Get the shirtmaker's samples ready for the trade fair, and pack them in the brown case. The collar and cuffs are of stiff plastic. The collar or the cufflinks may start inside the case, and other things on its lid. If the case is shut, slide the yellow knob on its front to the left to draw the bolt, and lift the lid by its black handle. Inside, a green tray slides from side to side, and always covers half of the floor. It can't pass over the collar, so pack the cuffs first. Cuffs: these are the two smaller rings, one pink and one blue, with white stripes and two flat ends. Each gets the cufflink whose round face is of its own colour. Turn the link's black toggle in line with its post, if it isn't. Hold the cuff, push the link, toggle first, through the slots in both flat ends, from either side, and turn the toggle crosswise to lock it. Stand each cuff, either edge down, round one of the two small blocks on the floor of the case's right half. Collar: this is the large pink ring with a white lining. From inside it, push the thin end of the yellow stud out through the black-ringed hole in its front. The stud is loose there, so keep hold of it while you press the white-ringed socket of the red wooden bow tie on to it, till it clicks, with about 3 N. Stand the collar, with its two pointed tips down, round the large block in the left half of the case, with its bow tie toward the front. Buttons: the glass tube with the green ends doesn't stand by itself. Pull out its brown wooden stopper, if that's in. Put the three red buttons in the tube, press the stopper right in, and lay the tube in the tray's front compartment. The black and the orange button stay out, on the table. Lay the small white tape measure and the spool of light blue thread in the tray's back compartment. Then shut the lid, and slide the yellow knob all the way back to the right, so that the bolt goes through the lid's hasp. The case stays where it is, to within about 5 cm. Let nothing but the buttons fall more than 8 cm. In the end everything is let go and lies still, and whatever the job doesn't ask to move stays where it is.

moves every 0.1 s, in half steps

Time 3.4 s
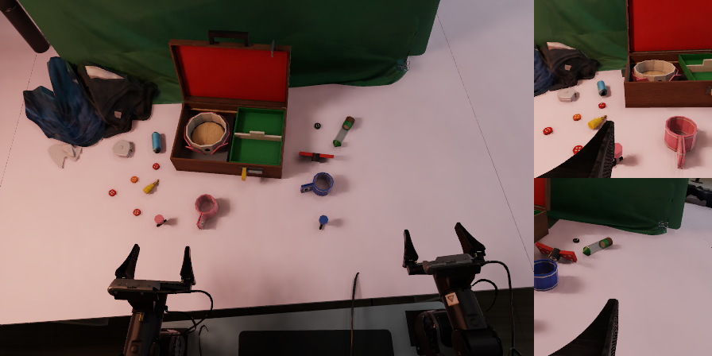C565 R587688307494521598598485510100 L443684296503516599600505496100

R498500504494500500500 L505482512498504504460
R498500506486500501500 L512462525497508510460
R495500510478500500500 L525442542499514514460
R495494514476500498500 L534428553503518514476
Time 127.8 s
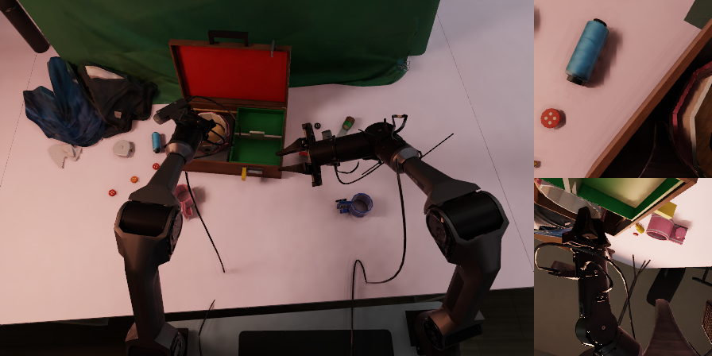C565 R505688348408540499515533407029 L443714380473588540583500556033

R502506496 L492512505
R502506496 L494506502
R500506496 L494502500
R500506496 L496500500
R502506496 L496500500
R502506496 L494500500
R500506496 L494500500
R500504496 L494502500
R500504496 L496500500
R500504496 L496502500
R500504496 L496502498
R500504496 L496502498
R500504496 L494502498
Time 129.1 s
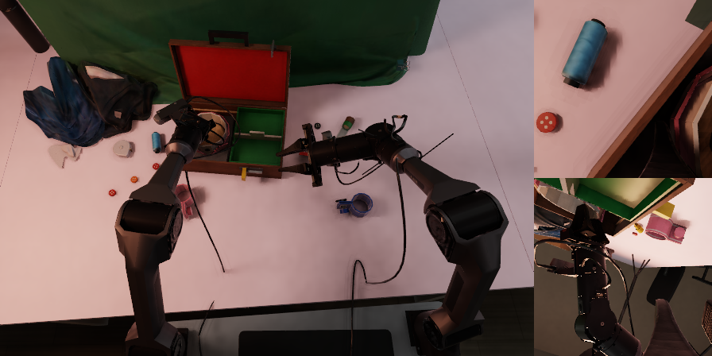C565 R505688348408539498516533407029 L442715380473588540583500556033

R500504498 L494502498
L496502498
L496502498
L494502498
L494502498
L494502498
L496502498
L494502498
L496500498
L496502498
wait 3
L498502498500500500492
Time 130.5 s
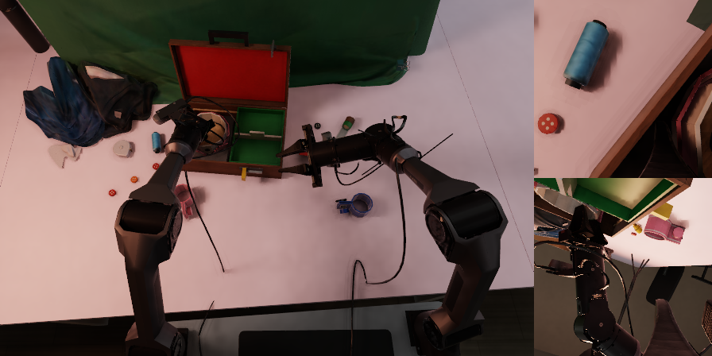C565 R505689347408539498516532407029 L442715380473588540583500556031

L498502498500500500492
L500502498500500500485
L498502496498500500485
L498502496498500500488
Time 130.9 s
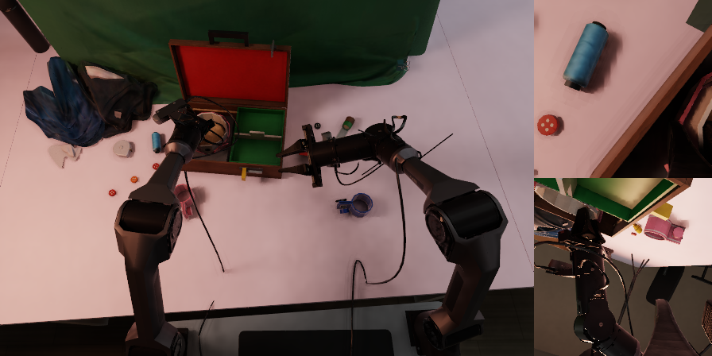C565 R505689347408539498516532407029 L442715381474588540583500556014

L500502496500500500491
L500502496500498500495
L500502496500498500495
L500502496500498498495
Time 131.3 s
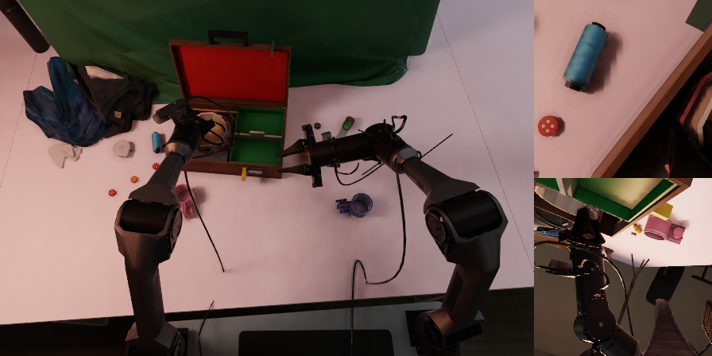C565 R505689347408539498516532407029 L442715381474588540583500555014

L498502496
L498492496
L500482496
L500460496
L498438494
L498420496
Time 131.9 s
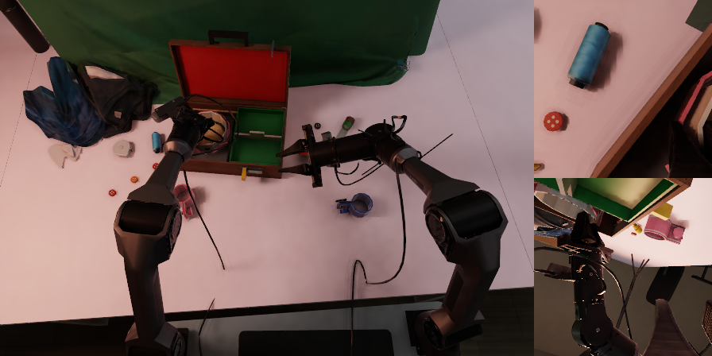C565 R505689347408539498516532407029 L442712380474588539583500556014

L498410498
L498422498
L498438496
L498460496
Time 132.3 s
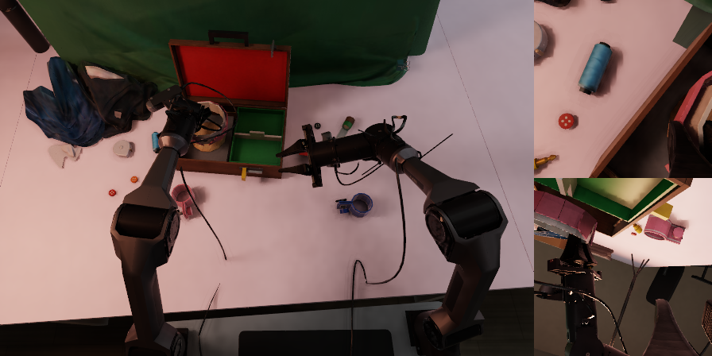C565 R505689347408539498516532407029 L442702381474588539583500556014

L498474496
L498480496
L498482498
L498482498
L498482498
L498482498
L498482498
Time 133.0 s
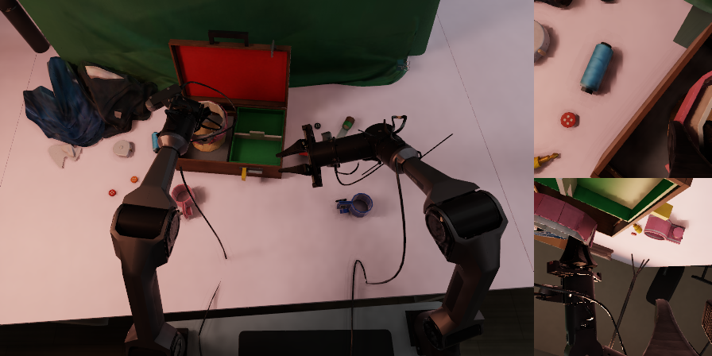C565 R505689347408539498516532407029 L442702380474588539583500556014

L500482498
L500484498
L500488498
L500492500
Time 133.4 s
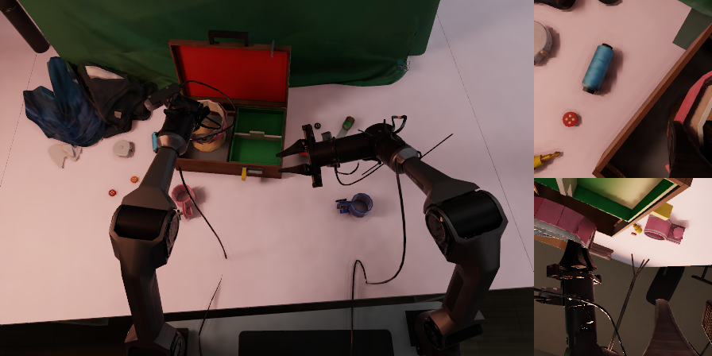C565 R505689347408539498516532407029 L442700380474588539583500556014

L500492500
L500492500
L500492500
L500492500
L500494500
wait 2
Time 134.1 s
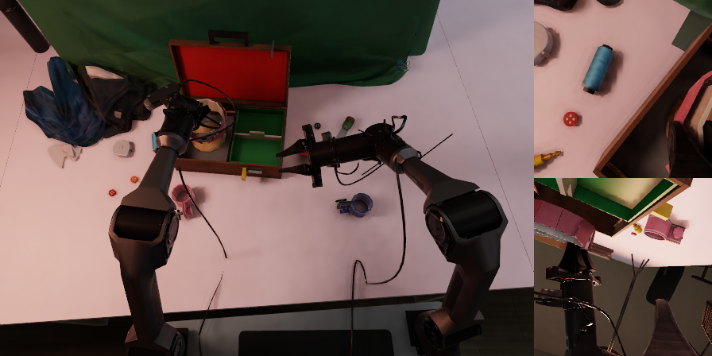C565 R505689347408539498516532407029 L442700380474588540583499556014

hold
hold
R478508498 L505496484498496494490
R458518499 L510494467497494488490
R442524502 L520492441494488477490
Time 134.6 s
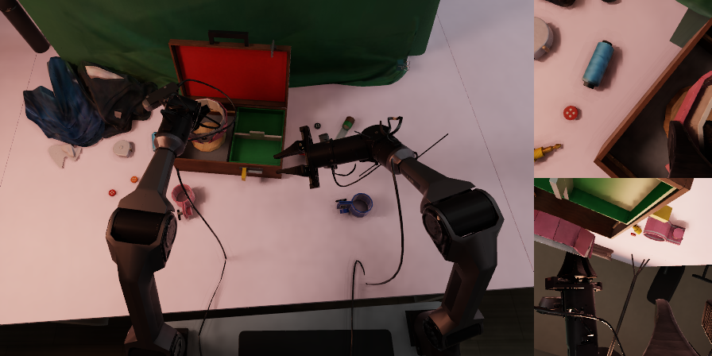C565 R502691347408539497516531406029 L443697377477589539582496557013

R434522503 L528496424490484469490
R449512506 L525502436492486473490
R469504506 L527504434492484471490
R485498507 L531506428490482467490
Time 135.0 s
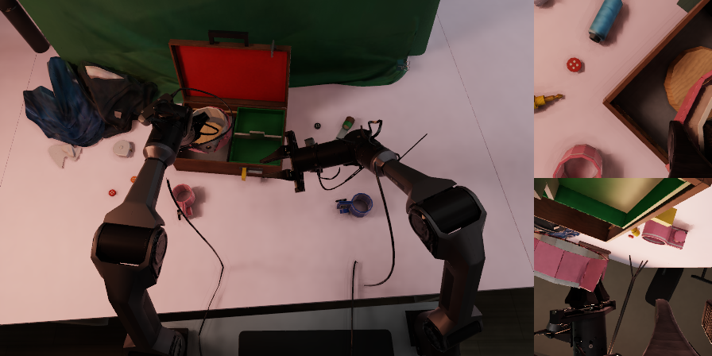C565 R495694346408539496517530406029 L447695366488593535576486564013

R491496507 L524508446492486473490
R493494508 L528506444492486469490
R493496508 L533508434492484467490
R493496508 L540510425491480461490
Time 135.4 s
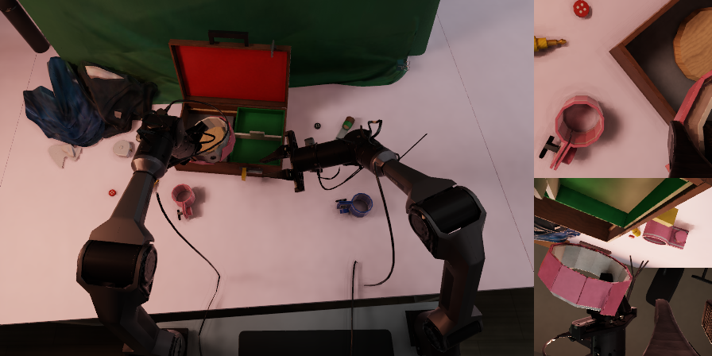C565 R495694346408539497516530406029 L451695356501595530567477571013

R494496506 L545508427491478457490
R494496506 L547510431491478455490
R494496506 L547512433491478455490
R494496506 L547514437491478457490
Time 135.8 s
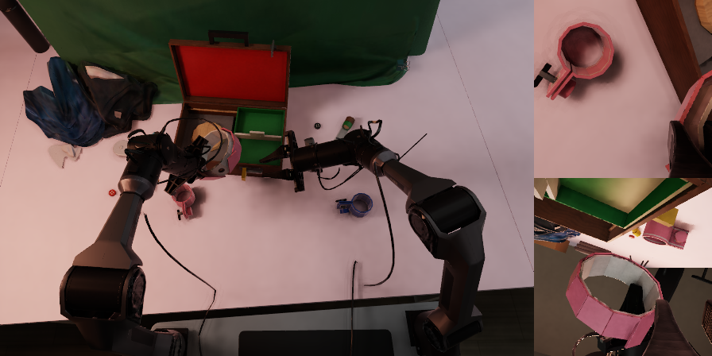C565 R495694346408539497516531406029 L458695344521594527551467579013

R494494506 L547516439491478457490
R496496506 L548518443491478457490
R498496504 L548520447491478457490
R498496502 L550522452491478457490
